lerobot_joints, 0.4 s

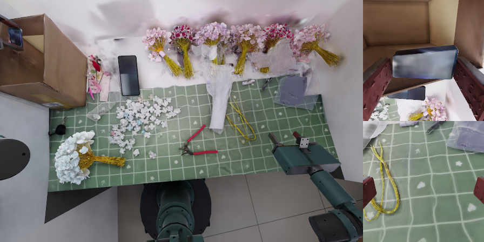R joints 68 -85 71 131 -18 -62 -157, 315 -418 108, 76 0 -65, -3 -100 -3, 86. L joints -155 -109 76 -64 26 109 -86, 626 393 274, 27 2 -96, 96 1 28, 51. Camera 287 -20 661, 19 -5 -98, -8 -100 4
{"right_j1.pos": 68.3, "right_j2.pos": -84.7, "right_j3.pos": 71.0, "right_j4.pos": 130.7, "right_j5.pos": -18.3, "right_j6.pos": -61.7, "right_j7.pos": -157.5, "right_grip.pos": 100, "left_j1.pos": -154.8, "left_j2.pos": -109.4, "left_j3.pos": 75.6, "left_j4.pos": -63.6, "left_j5.pos": 26.0, "left_j6.pos": 109.0, "left_j7.pos": -86.3, "left_grip.pos": 59}

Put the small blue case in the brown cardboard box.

{"right_j1.pos": 68.3, "right_j2.pos": -84.7, "right_j3.pos": 71.0, "right_j4.pos": 130.7, "right_j5.pos": -18.3, "right_j6.pos": -61.7, "right_j7.pos": -157.5, "right_grip.pos": 100, "left_j1.pos": -146.1, "left_j2.pos": -105.5, "left_j3.pos": 78.0, "left_j4.pos": -57.4, "left_j5.pos": 20.2, "left_j6.pos": 96.4, "left_j7.pos": -89.5, "left_grip.pos": 53}
